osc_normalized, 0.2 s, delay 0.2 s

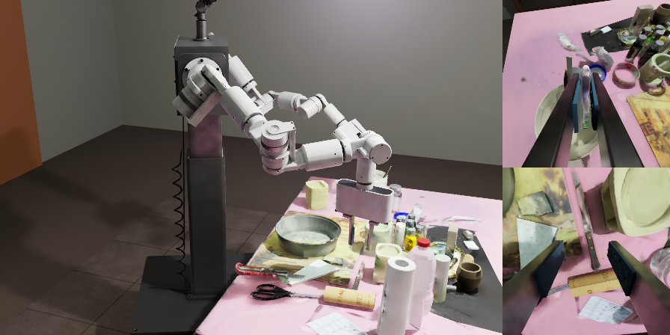R 455 -555 123, 1 4 -100, 81 -59 -2, 47. L 635 -47 192, 61 -49 -63, -63 -78 0, 7. Base. Camera 39 -2029 905, 6 94 -34, 100 -6 0

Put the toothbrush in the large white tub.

[-0.015, -0.060, -0.234, 0.039, -0.049, 0.136, 0.02, 0.000, 0.000, 0.000, 0.000, 0.000, 0.000, 1.00, 0.000, 0.000, 0.000]
